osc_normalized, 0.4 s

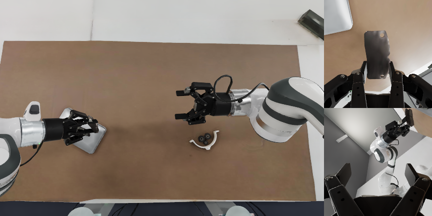R 542 -39 298, -5 100 1, -69 -3 -72, 88. L 478 275 154, 9 -64 -76, 83 -38 42, 42. Camera 472 11 764, 13 -2 -99, 1 -100 2

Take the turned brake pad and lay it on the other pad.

[0.002, 0.000, 0.000, 0.007, -0.004, -0.008, -0.99, -0.043, 0.255, -0.148, 0.447, 0.095, 0.065, 0.96]
